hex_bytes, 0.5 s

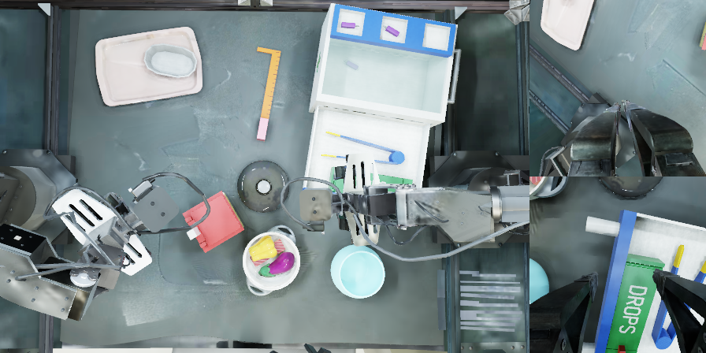R 160 735 9, -22 97 8, -6 -10 99, 53. L -222 640 -2, -10 87 48, 56 45 -70, 0. Camera 861, 3 100 6, 100 -3 0

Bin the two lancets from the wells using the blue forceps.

58BA227A68128BEA0213A800800800800800800FFF
